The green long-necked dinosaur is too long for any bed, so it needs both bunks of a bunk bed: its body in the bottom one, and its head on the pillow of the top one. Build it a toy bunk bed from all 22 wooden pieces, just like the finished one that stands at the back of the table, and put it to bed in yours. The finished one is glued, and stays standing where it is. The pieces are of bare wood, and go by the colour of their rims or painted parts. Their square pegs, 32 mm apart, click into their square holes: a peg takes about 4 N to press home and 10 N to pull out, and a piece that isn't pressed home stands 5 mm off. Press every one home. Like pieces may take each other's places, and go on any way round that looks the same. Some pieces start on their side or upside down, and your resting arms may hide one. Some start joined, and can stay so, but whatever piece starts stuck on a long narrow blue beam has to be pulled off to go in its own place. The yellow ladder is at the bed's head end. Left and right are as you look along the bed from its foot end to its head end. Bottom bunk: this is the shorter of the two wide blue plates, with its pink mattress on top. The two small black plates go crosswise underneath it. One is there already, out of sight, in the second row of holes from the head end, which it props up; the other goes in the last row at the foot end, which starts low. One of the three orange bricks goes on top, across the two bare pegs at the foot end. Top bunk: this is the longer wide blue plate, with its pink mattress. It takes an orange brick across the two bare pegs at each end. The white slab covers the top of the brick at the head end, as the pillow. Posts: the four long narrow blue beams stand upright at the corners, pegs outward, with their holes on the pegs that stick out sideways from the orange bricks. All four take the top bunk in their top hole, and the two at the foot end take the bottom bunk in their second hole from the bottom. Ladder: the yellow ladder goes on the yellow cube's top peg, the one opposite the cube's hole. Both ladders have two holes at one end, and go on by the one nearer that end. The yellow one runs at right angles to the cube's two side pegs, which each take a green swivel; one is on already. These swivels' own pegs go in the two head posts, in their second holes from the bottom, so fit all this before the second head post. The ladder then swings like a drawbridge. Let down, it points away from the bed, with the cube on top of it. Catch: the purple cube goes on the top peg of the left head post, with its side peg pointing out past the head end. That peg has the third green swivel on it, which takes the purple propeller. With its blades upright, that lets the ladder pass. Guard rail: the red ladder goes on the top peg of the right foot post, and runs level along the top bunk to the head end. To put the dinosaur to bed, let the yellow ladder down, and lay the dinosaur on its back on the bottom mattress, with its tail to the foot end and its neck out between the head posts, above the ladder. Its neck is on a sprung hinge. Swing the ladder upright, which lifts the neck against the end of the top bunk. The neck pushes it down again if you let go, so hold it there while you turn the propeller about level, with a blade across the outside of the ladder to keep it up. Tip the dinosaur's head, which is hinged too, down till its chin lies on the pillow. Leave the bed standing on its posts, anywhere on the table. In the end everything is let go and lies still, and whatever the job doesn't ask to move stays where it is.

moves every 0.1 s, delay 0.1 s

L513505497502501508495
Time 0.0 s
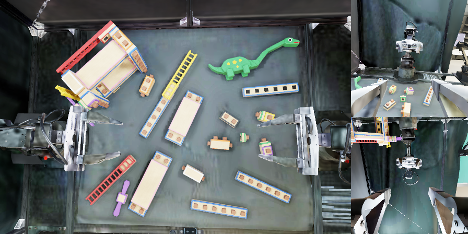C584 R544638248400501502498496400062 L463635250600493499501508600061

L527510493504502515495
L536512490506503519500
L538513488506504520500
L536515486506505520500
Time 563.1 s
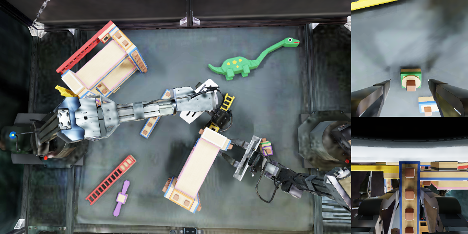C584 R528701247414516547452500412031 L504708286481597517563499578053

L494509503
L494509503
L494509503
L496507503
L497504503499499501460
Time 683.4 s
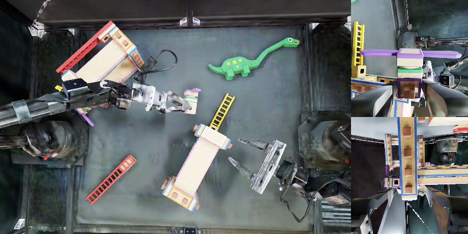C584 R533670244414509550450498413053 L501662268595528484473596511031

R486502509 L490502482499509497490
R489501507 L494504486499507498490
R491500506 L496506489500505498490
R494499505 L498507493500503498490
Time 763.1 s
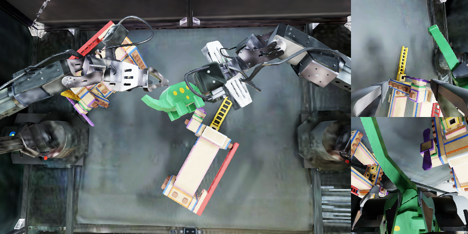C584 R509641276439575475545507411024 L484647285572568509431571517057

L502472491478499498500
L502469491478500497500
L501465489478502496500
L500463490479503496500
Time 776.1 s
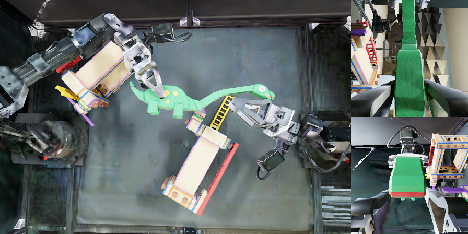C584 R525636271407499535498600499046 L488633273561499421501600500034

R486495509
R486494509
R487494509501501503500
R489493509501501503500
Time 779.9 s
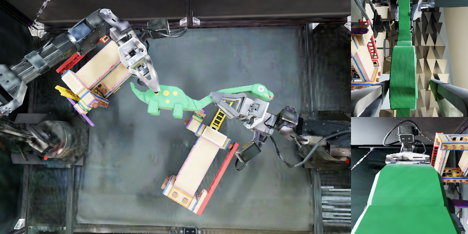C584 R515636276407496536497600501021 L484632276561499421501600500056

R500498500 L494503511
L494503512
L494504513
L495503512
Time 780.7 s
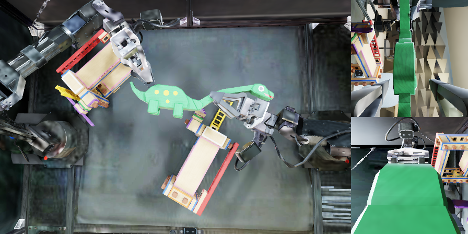C584 R515636276407496536496600501021 L480632281561500421501600501056

L499503505
L500503504
L500503504
L500503504
L500502503
L500501502
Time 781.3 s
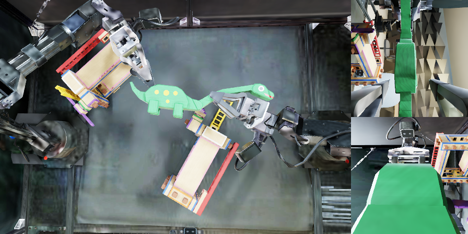C584 R515636276407496536496600501021 L480633282561499421501600500056

hold
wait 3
L489499497506503502500
L478497492512505504500
L469496489516506506500
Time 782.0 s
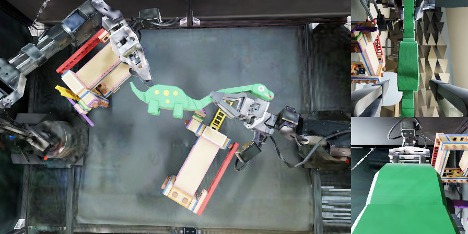C584 R515636276407496536496600501021 L478634282559505419498600505056

L466495487518506507500
L466497487518506508500
L465499488518505508500
L466502489519504510500
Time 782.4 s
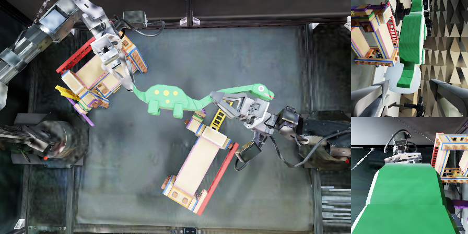C584 R515636276407496536496600501021 L468633278552524418490597523056

L466505489519503511500
R498510511500502493490 L468507489518502512500
R496520523500503486490 L468508491517501512500
R496517522499503488490 L477507494512500509500
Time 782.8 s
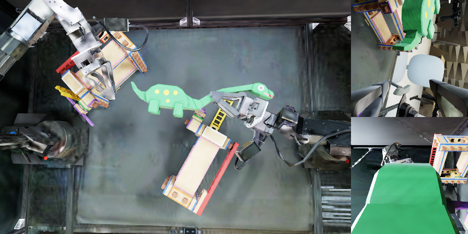C584 R515638277407500537501600502021 L456634275545549425479587544056

R497519525498502487490 L480509494511499509500
R497522525498501484490 L479511495512498510500
R497520523499501485490 L483510495511499509500
R500522524496501485490 L482510495511499509500
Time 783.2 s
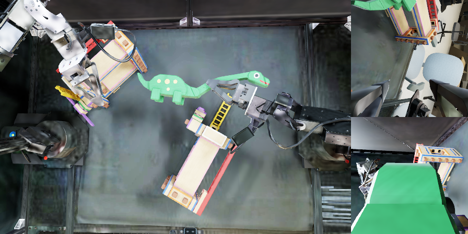C584 R515646288411519540521598500021 L448636273539566435468576557056

R502523525494500485490 L480512496513498510500
R502520522494500487490 L483510496511499508500
R506521524492500487490 L484512497512498508500
R508523523488499487490 L482515497514497509500
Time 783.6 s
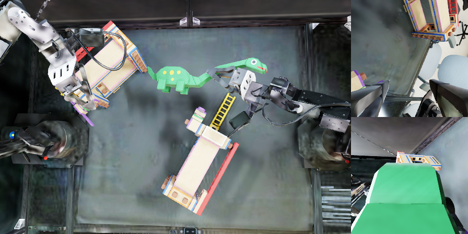C584 R517654295415536539536593493021 L442638272534578446460563566056

R507519519490499490490 L486514497511498508500
R510517519486500492490 L485514499513498508500
R513518518482501493490 L482516501515497509500
R516518518479502494490 L481517503519496508500
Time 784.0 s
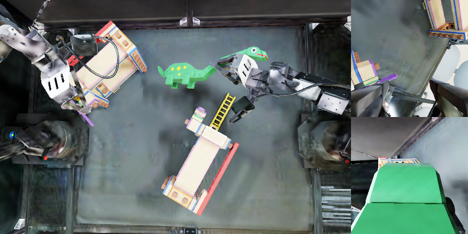C584 R522661303421552532548585479021 L436642272528588462452547574056

R518516518478504496490 L482518505520496507500
R516512513477505499490 L484518508521497505500
R515510510477506501490 L486517509521497504500
R514508507477507502490 L490516511522498502500
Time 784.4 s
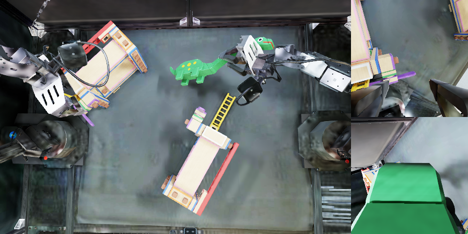C584 R529667309425563523549574454021 L430646273524596487446524581056

R513507506478508502490 L492516512522498501500
R514509504477506501490 L496514513522500499500
R514510502477505501490 L498513514521501498500
R515512500476503501490 L501510510514501498500
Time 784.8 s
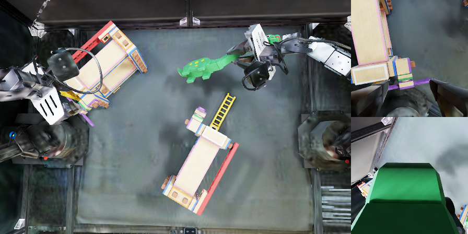C584 R534670311427567514544562434021 L428649276526596509445506583056

R515514497476502501490 L501508506507501500500
R515516493476499500490 L501507504
R514516490477496500490 L501506503
R514517486477492501490 L501506503
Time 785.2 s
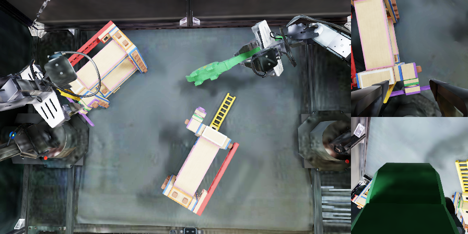C584 R541677310429570495543538418021 L427650277528594518446500584056

R514517483477490502490 L501506502
R514516480479488504490 L501505501
R514513478480486505490 L501504501
R514510478480485507490 L501502501
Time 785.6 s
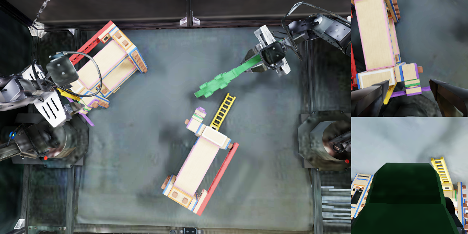C584 R547683305431567473551519416021 L427651278527595518446499584056

R514508478481485508490
R515503479481486510490
R515499480481487512490
R516496482481489513490
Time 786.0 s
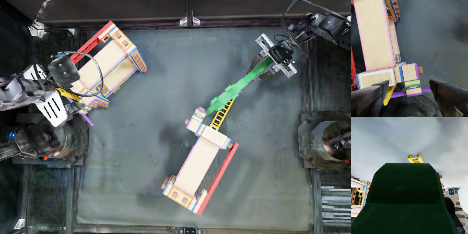C584 R554688298433551446565504424021 L428651278526595518446499584056

R514493485483491513490
R510492489487493511490
R506496492491495509490
R504500494494497507490
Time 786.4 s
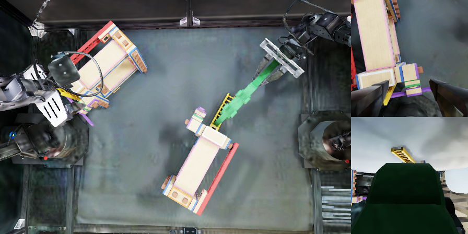C584 R558688295434537435570499429021 L428651278526595518446499584056

R503501496495498507490
R503501496495498506490
R503501495494498506490
R503502495495498506490
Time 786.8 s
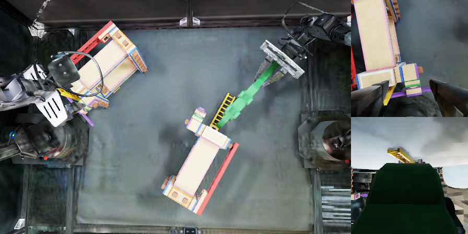C584 R560690294434531431571498430021 L428651278526595518446499584056

R502500496496498506490
R501497496497498504490
R500495497498499504490
R500494497498499504490
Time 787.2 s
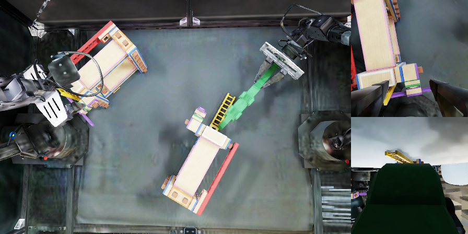C584 R560691294434528430572498431021 L428651278526595518446499584056

R500495496498499503490
R500494497498499503490
R500496498499499503490
R500497498
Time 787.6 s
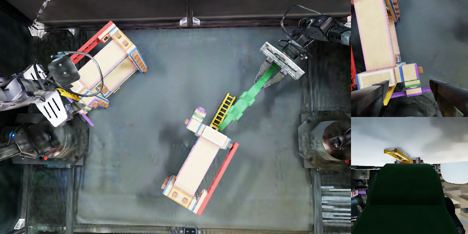C584 R560690294434526429573499431021 L428651278526595518446499584056

hold
hold
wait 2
R492501495
R484502492499499501490
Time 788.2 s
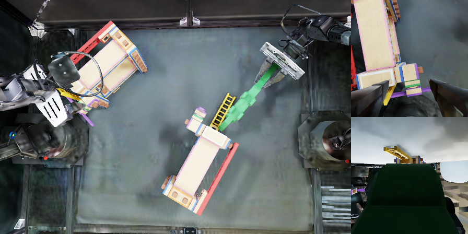C584 R560690294434525429573499431021 L428651278526595518446499584056

R477503487499497501490
R474503484499496501490
R477505486500496500490
R480505489500496500490
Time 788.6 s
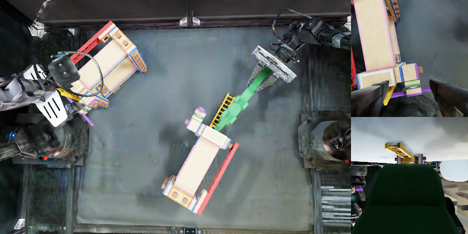C584 R553691289435523427575500434021 L428651278526595518446499584056

R482506491500495500490
R482506492501495500490
R481506492501495499490
R481506491501495499490
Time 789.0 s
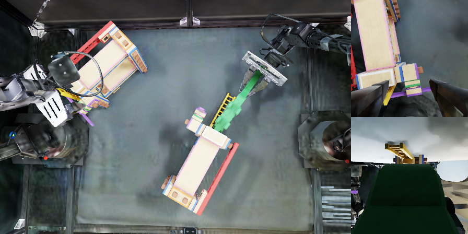C584 R547693286439523424578500438021 L428651278526595518446499584056

R481504487500495499490
R480502482501496500490
R480501479501496500490
R480500478501496499490
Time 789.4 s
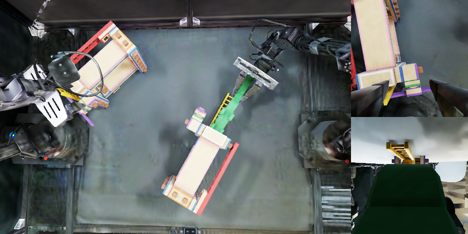C584 R541694282443523421581500441021 L428651278526595518446499584056

R481499476500496499490
R481500477500497499490
R481499476500497499490
R481499476500497499490
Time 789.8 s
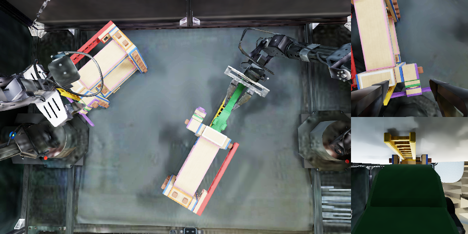C584 R535694274446523419583500445021 L428651278526595518446499584056

R482499476500496500490
R482499476500496500490
R483501477502498499490
R485504478503499498490
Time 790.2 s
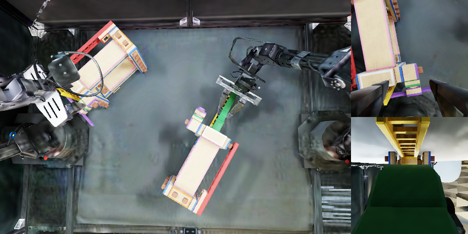C584 R530694267449523417585500448021 L428651278526595518446499584056

R487505480504500497490
R490503482504500497490
R492501485503500498490
R493501488504500499490
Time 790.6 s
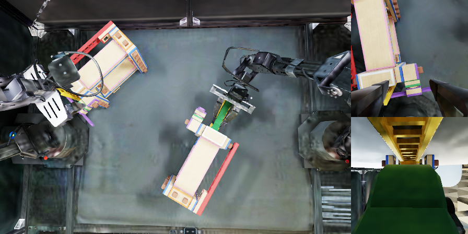C584 R526697262450527418585499448021 L428651278526595518446499584056

R494500489504500499490
R495501491504499498490
R495501491504499498490
R496501490505499498490
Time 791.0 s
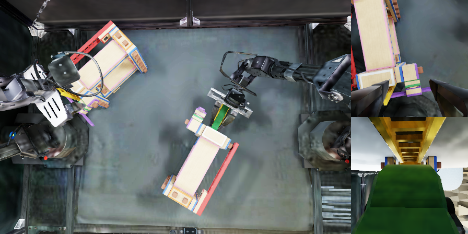C584 R525698259450531419585499448021 L428651278526595518446499584056

R496501490505499498490
R497500492503499498490
R499499494
R500499495
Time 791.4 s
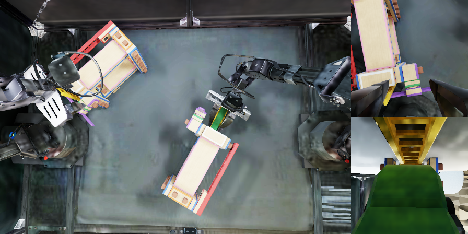C584 R524698258451534420585500448021 L428651278526595518446499584056

R500499495
R500499495
R500499495
R500500496
R500500496
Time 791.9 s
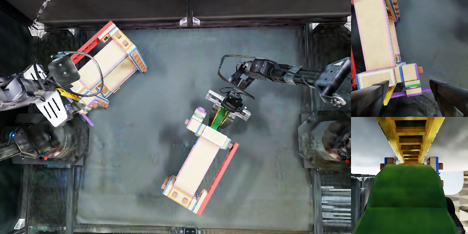C584 R523698257451535420585500448021 L428651278526595518446499584056

R500500497
R500500497
R500500498
R500500498
R500501498
R500501498
R501501497
R501501498
R501501498500500500521
R500500499500500500521
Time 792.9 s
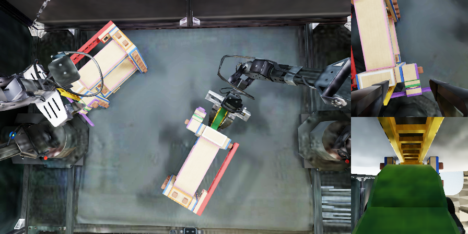C584 R523698257451535420585500448022 L428651278526595518446499584056

R500500499500500500517
R500500504
R499499504
R499499505
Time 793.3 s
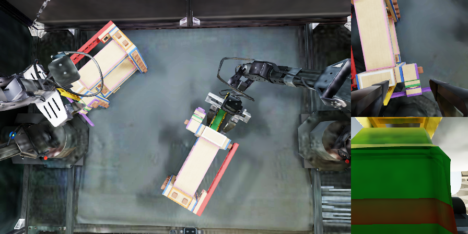C584 R524698256453535419586499449039 L428651278526595518446499584056

R499499504
R501494509
R504488514
R509482521
R511478527
R514483535504501500517
R517490540507500498517
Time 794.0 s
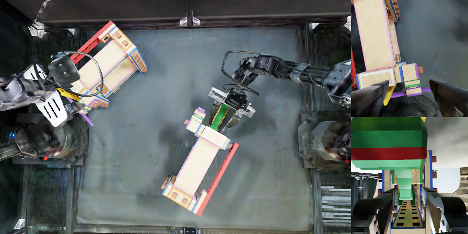C584 R527693261453536419586499449046 L428651278526595518446499584056

R513496532506501498510
R514501534508501497500
R516505536510500496500
R516506539511500495500
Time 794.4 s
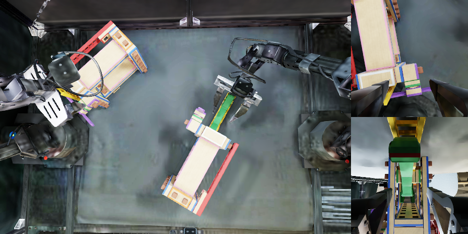C584 R532693271456545422587500451056 L428651278526595518446499584056

R518507543511502495500
R519507543512502495500
R516505535509502496500
R515504532508502496500
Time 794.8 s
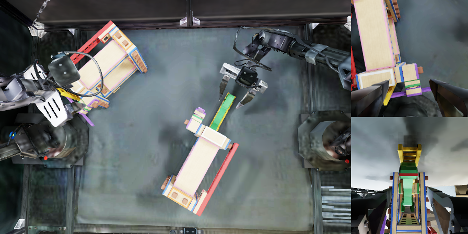C584 R537696281458555427587501451056 L428651278526595518446499584056

R514503529507501496500
R513503528507501496500
R510502523505502497500
R508504519505502498500
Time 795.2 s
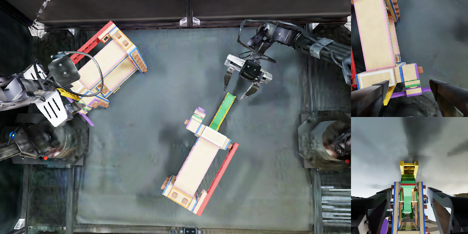C584 R542698289462562432587500451056 L428651278526595518446499584056

R506507516505502498500
R506507514504502498500
R506507513504502498500
R506507513503502498500
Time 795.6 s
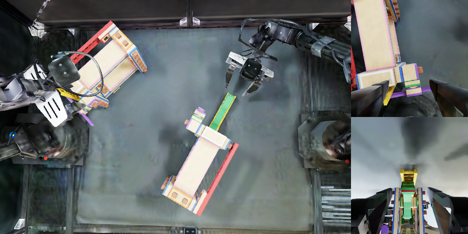C584 R543700291463566435587501451056 L428651278526595518446499584056

R506507513503502498500
R506508512503502498500
R505506511502502499500
R504505509
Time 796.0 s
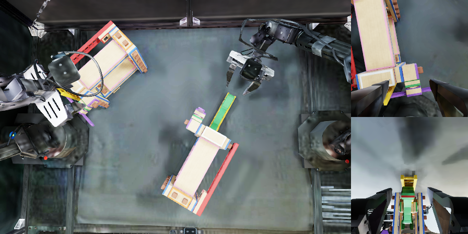C584 R544701293464569437587501451056 L428651278526595518446499584056

R503504507
R503503506
R503503506
R503503506
R503502505
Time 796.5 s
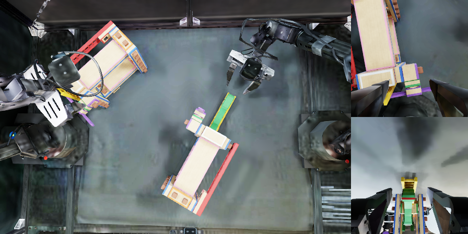C584 R544702293463569438587501450056 L428651278526595518446499584056

R502501504
R500500502
hold
hold
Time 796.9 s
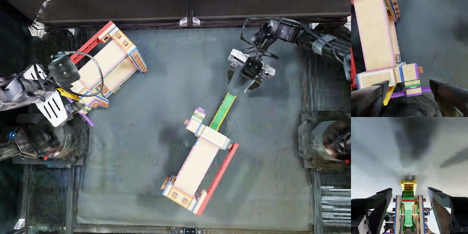C584 R545702295463569438586501449056 L428651278526595518446499584056

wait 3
R496506494
R493511489
R493511488
R493512485
R494511485
